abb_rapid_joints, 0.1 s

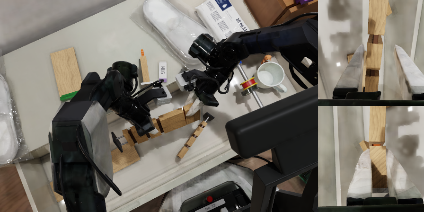R joints 28 133 -106 34 36 -58, 335 -14 31, -34 68 -65, 89 1 -46, 18. L joints -24 126 -113 57 -15 65, 335 106 36, -41 -30 -86, -90 -1 44, 39. Camera 251 119 762, 17 -7 -98, -40 -92 0
T_ROB_R: MoveAbsJ [27.9,132.6,-105.8,34.5,35.6,-57.6], vmax, fine, tool0;
T_ROB_R: g_MoveTo 18.0;
T_ROB_L: MoveAbsJ [-24.1,126.3,-113.1,56.8,-14.6,65.0], vmax, fine, tool0;
T_ROB_L: g_MoveTo 38.6;

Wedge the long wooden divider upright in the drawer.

T_ROB_R: MoveAbsJ [27.9,132.0,-104.9,33.5,36.0,-57.4], vmax, fine, tool0;
T_ROB_R: g_MoveTo 0.0;
T_ROB_L: MoveAbsJ [-24.2,126.5,-113.3,57.3,-14.4,64.8], vmax, fine, tool0;
T_ROB_L: g_MoveTo 0.0;
